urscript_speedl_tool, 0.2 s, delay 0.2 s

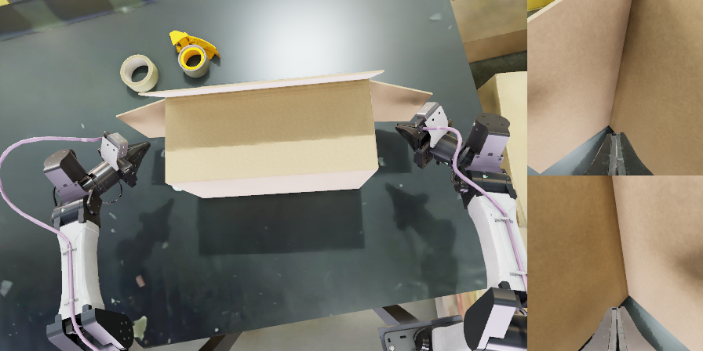R 216 845 249, -69 43 58, 68 13 72, 0. L -388 835 222, 60 40 69, 78 -12 -61, 0. Camera 1042, -12 98 17, 99 12 0

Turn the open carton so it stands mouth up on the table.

speedl(in_tool([-0.002, 0.007, 0.044, 0.10, 0.11, -0.06]), a=5) # right
rq_move(255) # right
speedl(in_tool([0.002, -0.004, 0.047, -0.13, 0.11, 0.08]), a=5) # left
rq_move(255) # left
